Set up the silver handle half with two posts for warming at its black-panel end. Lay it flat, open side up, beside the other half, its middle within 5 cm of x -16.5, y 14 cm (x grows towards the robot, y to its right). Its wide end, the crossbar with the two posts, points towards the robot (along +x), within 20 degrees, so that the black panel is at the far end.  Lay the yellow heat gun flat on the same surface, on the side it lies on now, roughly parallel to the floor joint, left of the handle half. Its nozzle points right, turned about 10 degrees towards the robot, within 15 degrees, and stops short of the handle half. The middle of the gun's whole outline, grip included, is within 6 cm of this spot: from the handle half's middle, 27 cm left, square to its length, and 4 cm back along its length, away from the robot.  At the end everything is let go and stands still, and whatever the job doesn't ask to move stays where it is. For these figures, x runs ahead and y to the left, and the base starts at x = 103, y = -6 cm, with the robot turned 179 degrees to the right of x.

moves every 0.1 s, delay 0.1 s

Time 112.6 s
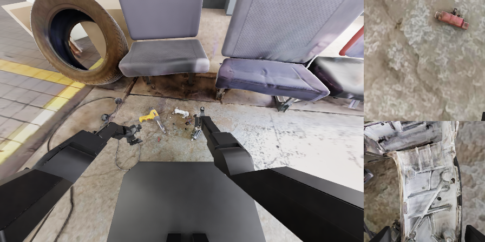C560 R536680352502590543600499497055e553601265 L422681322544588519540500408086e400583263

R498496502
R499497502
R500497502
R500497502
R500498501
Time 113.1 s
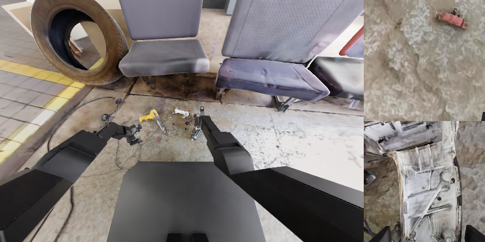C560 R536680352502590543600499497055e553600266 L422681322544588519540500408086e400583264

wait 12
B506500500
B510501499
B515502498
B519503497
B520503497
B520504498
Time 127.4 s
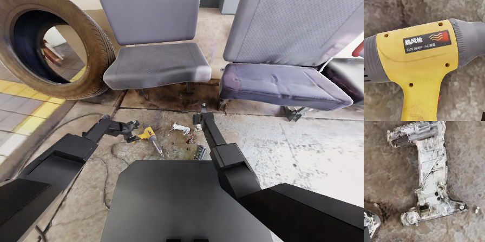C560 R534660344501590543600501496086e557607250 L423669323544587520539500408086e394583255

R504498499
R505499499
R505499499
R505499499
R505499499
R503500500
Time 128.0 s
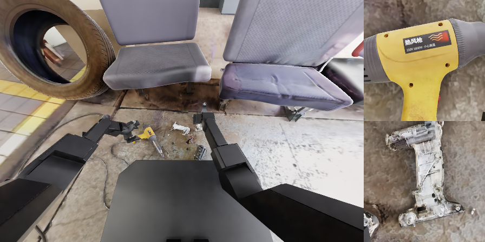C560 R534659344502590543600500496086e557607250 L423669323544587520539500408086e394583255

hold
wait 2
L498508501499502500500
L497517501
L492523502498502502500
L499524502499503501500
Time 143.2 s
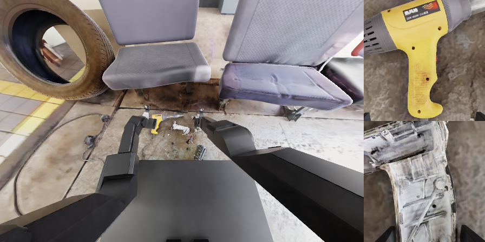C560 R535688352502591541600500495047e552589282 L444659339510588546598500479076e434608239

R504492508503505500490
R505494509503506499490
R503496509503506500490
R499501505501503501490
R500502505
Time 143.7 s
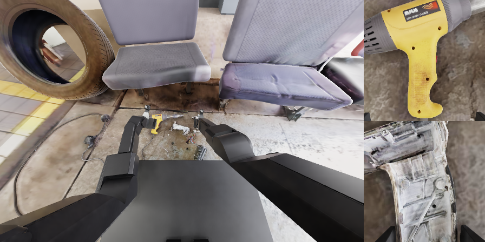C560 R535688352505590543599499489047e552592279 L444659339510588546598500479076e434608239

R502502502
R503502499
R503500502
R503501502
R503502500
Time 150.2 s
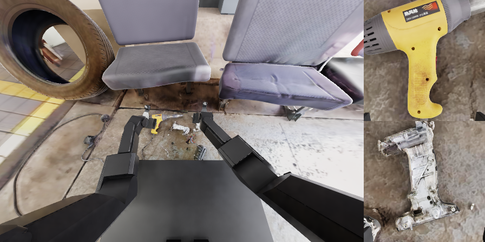C560 R534658344505590543599500487082e570601260 L444658339510588546598500479076e434608239

done
